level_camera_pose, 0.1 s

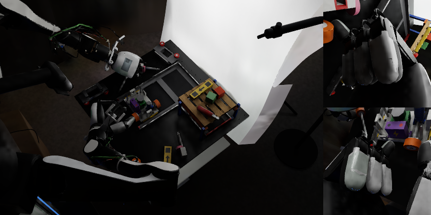R -127 1057 594, 65 69 32, 55 -14 -82, 39, tips 36 103 71, 38 39 77, 23 74 6, 39 72 -7, 54 70 -20. L -133 1121 841, -5 100 2, 92 5 -38, 32, tips 36 -102 74, 36 -44 77, 19 -74 13, 34 -73 -1, 48 -73 -14. Camera 1142, 0 86 51, 100 0 0
R468764398565569532555486418039t500500500i500500500m500500500r500500500l500500500 L467780460495600502592505462032t500500500i500500500m500500500r500500500l500500500

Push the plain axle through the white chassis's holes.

R468764398565569532555486418046t500499500 L467780460495600502593505462010
